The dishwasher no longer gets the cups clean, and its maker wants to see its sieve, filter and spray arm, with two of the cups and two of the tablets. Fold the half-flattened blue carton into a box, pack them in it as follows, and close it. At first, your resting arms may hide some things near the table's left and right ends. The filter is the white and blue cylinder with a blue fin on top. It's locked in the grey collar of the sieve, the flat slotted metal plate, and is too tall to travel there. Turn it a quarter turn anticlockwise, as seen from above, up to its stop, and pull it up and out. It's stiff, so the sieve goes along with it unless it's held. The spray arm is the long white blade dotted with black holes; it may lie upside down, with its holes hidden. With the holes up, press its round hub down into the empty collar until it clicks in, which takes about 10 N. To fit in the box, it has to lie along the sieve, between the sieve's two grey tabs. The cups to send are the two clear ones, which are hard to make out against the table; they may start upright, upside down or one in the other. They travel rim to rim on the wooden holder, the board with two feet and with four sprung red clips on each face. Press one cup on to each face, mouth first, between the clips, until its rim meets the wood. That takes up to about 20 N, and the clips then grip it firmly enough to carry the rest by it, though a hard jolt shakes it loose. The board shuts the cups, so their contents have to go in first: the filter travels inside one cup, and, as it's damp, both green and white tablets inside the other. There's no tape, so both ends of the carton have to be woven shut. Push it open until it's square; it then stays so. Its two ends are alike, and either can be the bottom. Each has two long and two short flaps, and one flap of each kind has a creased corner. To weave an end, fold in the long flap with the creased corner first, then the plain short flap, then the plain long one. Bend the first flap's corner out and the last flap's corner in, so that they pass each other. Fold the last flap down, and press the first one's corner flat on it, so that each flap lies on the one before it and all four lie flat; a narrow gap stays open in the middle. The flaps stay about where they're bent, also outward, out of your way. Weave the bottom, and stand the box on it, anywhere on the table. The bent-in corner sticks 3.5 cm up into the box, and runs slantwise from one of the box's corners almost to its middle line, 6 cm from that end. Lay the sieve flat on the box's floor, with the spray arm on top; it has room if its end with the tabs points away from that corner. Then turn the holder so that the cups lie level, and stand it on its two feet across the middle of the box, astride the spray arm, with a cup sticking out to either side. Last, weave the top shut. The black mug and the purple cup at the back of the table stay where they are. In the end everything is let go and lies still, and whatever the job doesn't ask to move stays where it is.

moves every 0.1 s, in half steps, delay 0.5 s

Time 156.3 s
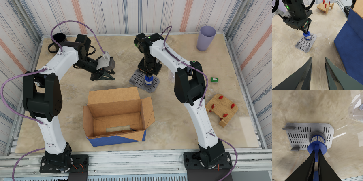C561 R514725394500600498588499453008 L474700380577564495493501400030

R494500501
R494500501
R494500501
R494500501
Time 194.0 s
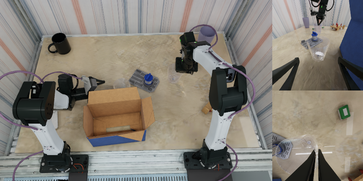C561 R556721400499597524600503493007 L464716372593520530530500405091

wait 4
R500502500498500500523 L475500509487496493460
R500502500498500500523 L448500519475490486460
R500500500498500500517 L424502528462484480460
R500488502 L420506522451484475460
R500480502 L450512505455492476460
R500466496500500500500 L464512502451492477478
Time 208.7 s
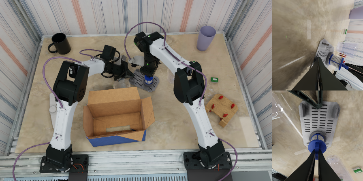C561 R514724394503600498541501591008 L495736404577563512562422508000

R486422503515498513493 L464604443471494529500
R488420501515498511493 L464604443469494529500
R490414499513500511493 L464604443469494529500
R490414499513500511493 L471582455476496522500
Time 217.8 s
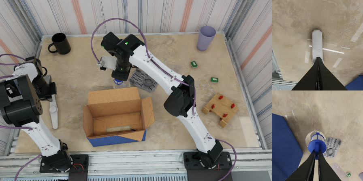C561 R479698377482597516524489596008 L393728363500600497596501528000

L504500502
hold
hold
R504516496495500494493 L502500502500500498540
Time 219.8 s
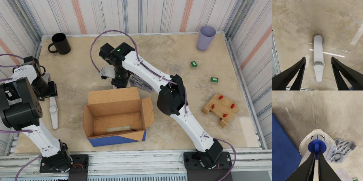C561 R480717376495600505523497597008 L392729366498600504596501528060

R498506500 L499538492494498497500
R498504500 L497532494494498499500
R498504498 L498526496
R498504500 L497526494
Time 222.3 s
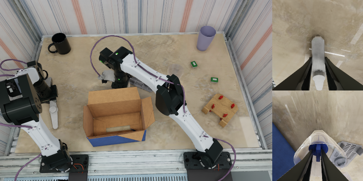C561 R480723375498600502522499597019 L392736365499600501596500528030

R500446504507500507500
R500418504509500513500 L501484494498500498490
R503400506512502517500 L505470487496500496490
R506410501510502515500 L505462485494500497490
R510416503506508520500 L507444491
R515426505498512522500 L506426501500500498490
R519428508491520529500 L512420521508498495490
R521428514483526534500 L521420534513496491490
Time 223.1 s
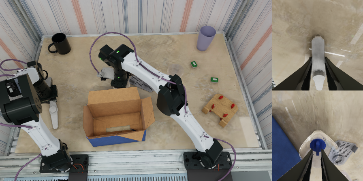C561 R479714376492599507523495597019 L392736364500600500596500528030

R515454511482520526500 L523436530513496491490
R509456505482518526500 L538442542517492484490
R504452500485516528500 L550444555520490478490
R506444499485516530500 L557440571524488474490
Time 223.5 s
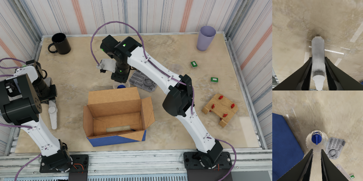C561 R480697377479597512529494595019 L392731364501600498596499529030

R510432503485518532500 L564440582525488471490
R513432507485520532500 L568448580523488470490
R509434507485520532500 L570454579521486468490
R504452500486514525500 L556468559515490472490
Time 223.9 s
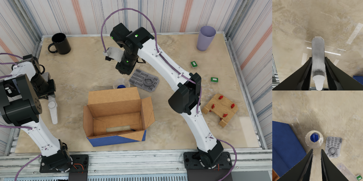C561 R482692380470595510539502592019 L394727369506600503594493533030

R504448500488512525500 L555466565517490472490
R504442502489514529500 L554460577521488472490
R507432507487516531500 L560452595525488471490
R505444508491512527500 L550458577522492478490
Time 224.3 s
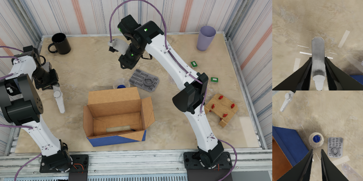C561 R484682382459590510547512587019 L401720380516597516591479536030

R503442508491512527500 L550458581524490478490
R502456504486514525500 L553456585526488475490
R503446508487516529500 L558448601529488473490
R503458508488512525500 L549454586528492477490
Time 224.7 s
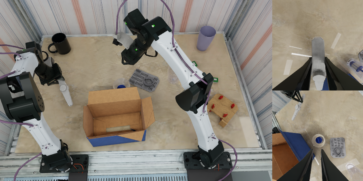C561 R486675382450586510552521583019 L408717387526594522585467541030

R503448512493512529500 L549448590530492477490
R499438514493514531500 L551446591530490475490
R500432518493516535500 L559440607533490473490
R496446519497510528500 L551446587530494477490
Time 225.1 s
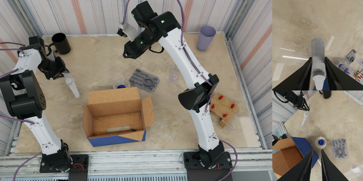C561 R487667383442581512557530577019 L413714396532590530579457544030

R498444518495512531500 L551442589532494477490
R498438518495512533500 L551438593534492475490
R500426522496516537500 L559430607537490472490
R500442518497510528500 L551436587534494479490
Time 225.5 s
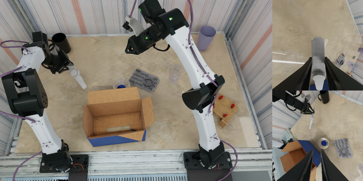C561 R489660384435575513560539570019 L418711405537584539572447546030

R500448518497510528500 L553430589534494477490
R500450520495510531500 L555426593536492474490
R502444524493514535500 L563420606539492472490
R500448522499510530500 L553430585536496478490
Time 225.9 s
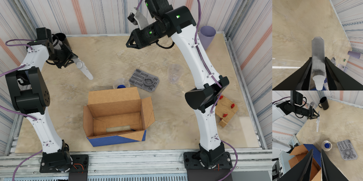C561 R490652386428568517560548564019 L424708415542577548563437546030

R500456524499508532500 L562428582536500476490
R501466526495508533500 L570426581535500472490
R503472532493510535500 L585424588537502468490
R501470530499506530500 L576428573534504475490
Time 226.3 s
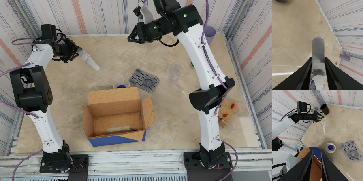C561 R492647387423561520560557556019 L429705424544569557554429545030

R499478528499504530500 L583432562532508475490
R501488526499502530500 L588432556529512473490
R505500528495502531500 L602436556529514471490
R503494526501500526500 L587440546528514475490
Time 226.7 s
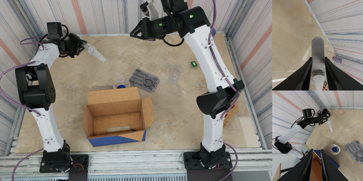C561 R494644389419554523557567547019 L436703432548560564545421541030

R503500526501498526500 L592446535526518475490
R502512524501496528500 L596446533526522475490
R508528523497494528500 L608448532526526475490
R506516522500494524500 L591448527524522480490
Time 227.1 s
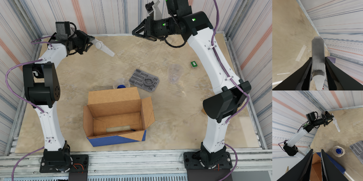C561 R496646391415546523552576538019 L448702439556552565535414538030

R504516524500494524500 L598448520526526477490
R504522520501492526500 L602444518528528475490
R510540519497492528500 L611444521529530473490
R508524517500492522500 L590444515528524477490
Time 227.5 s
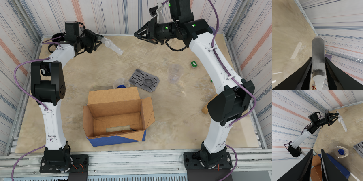C561 R498653394411541522546583531019 L459704441564546562529411535030

R510524519500492524500 L586442498530530477490
R510530521501492528500 L585436484532538475490
R510544519496492524500 L575438483532536477490
R514556521492492525500 L569446467532542475490
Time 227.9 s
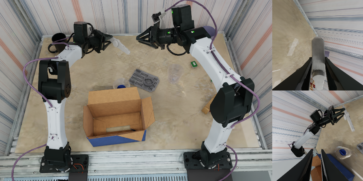C561 R499660395408535520540588526019 L470705442572539557525408532030

R513558525495492529500 L571446449532548475490
R508558523496492522500 L560448454530542479490
R511574527490492521500 L556458436530546479490
R513574527490492523500 L551464425530550479490
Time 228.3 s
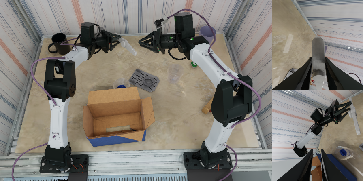C561 R502667397406528518532593520019 L479704441581530550520405526030

R516584524488492523500 L550470413530556477490
R518590522486492523500 L549466411530556477490
R514564517492492517500 L541466430528544483490
R511552513496492517500 L536476438523536486490
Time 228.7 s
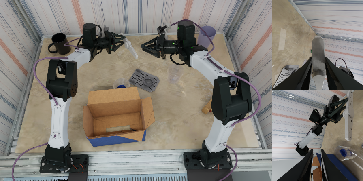C561 R503673399403519516522596515019 L486700436591519538514402516030

R511544509500492516500 L533482449519530486490
R513554509497494514500 L530488453515528488490
R513556507495494511500 L526494461511522491490
R513550505497496508500 L521492470511516493490
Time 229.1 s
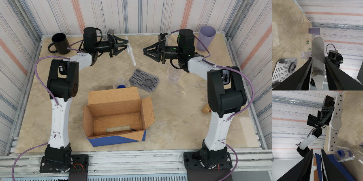C561 R506685402402511514512599505019 L490699425598508519507401508030

R512544503499496506500 L518490478512512495490
R512548503497496506500 L517490484512510497490
R513554505494496505500 L517494484512508497490
R515558505494496505500 L515494486512508497490
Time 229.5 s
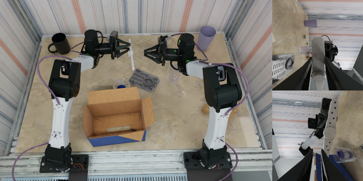C561 R506688404401505513506600503019 L493698421599503510502400505030

R514558503494496505500 L513496489510506497490
R512552501496496504500 L509496493508504499490
R510548499 L504496498
R510542497 L500496502
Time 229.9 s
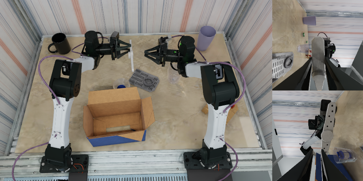C561 R507689404401502512502600503019 L493697419600502507501400504030

R510540497 L498496502
R510544499 L498496502
R510544499 L498496502
R508540499 L498496502
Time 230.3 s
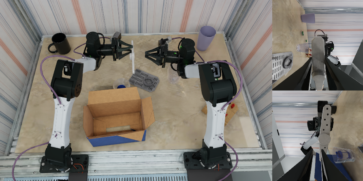C561 R507692405401499511500600501019 L495697418600500504500400502030

R504524500 L498496502
R502506500 L498496502
L498496502
L500496502
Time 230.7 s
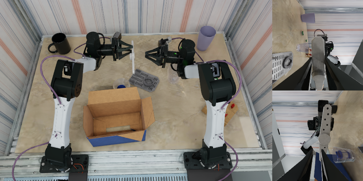C561 R508694405401499511499600501019 L495697418600500504500400501030

L500496502
L500496502
L500496502
R500500502500502500540 L500496502
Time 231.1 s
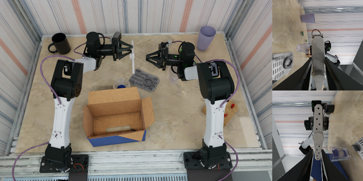C561 R508697405401499510499600500019 L495697418600500504500400500030

R500500500500502500540 L500496502
R498500500500502500523 L500496502
L500496500
L500496500
L500496500
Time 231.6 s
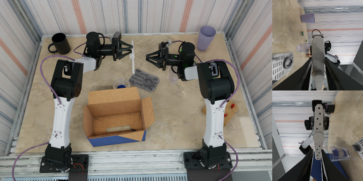C561 R509697405400499510499600500039 L495697418600500504500400500030

L500496500
L500496500
R488500503 L500494500
R476502504502502500500 L500496500
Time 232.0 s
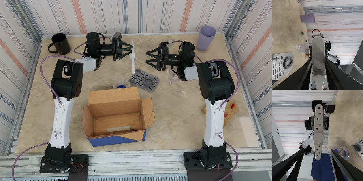C561 R509697405400499510499600500061 L495697418600501504501400500030

R463504508 L500494500
R449506511500504500500 L500494500
R445506511 L500496500
R449498515 L500494500
R458490520 L500494500
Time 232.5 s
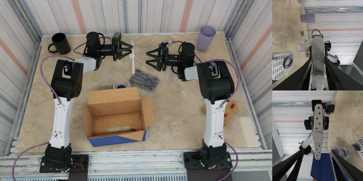C561 R508697404401499511499600500061 L495697418600501504501400500030

R464488522 L500496500
R468492519 L500496500
R477498516 L500496500
R477500514
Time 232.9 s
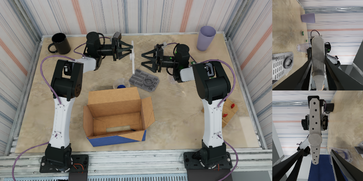C561 R501699403400500510500600499061 L495697418600501504501400500030

R477498514498500500500 L500496500
R473496513
R471494511
R475494509
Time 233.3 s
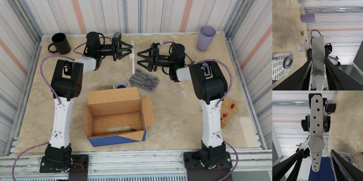C561 R497698404401499511499600500061 L495697418600501504501400500030

R481494510
R487496511
R489496513
R489496513
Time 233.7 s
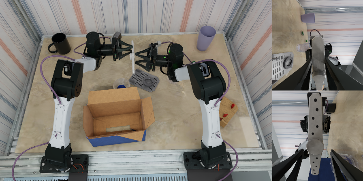C561 R495698405401499510499600501061 L495697418600501504501400500030

R491498509
R494502505
R496502502
R500502502
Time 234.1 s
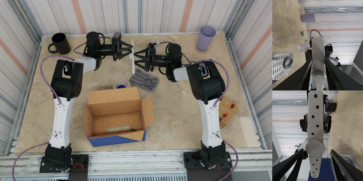C561 R494698405401499510499600501061 L495697418600501504501400500030

hold
hold
hold
R500498500502498500463
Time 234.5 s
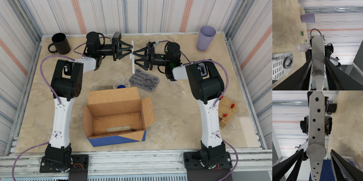C561 R493698406401499511499600500061 L495697418600501504501400500030

R500498500502498500463
R500500498500498500481
R502504498500500498484
R502504498500500498484
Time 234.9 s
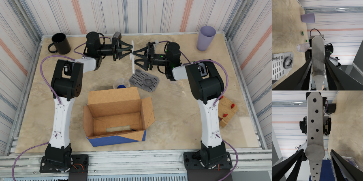C561 R493698406401499511499600499061 L495697418600501504501400500030

R502506498500500498484
R502504498
R502506498
R502504498
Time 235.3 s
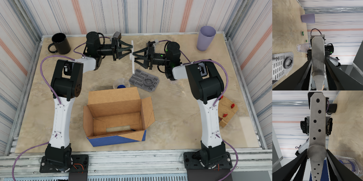C561 R493697406401499511499600501041 L495697418600501504501400500030

R502504498
R502504498
R500504498
R500504498
R502504498
R502504498
R502502498
R500504498
R500504498
R502504498
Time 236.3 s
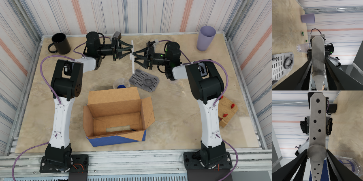C561 R493697406401499511499600501041 L495697418600501504501400499030

R500504498 L500500500498500500531
R500504498 L500500500498500500531
L500500500500500500522
R500482502505500506490
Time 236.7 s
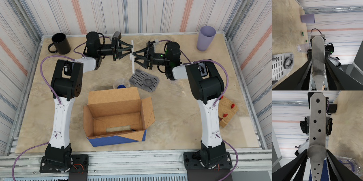C561 R493697406401499511499600502041 L495697418600501504501400499030

R500482502505500506490
R500482502505500506490
R500482502505500506490
R500484502506500503490
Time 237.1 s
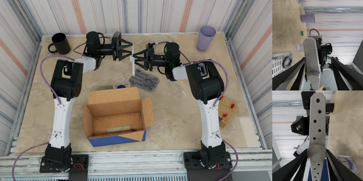C561 R493700406401502511502600498041 L495697418600501504500400501060

R500486502506500503490 L480502496504502500500
R498490502506500501490 L461502492504504500500
R514492497504498502490 L449506489502504502500
R529496491504494500490 L437514490496502504500
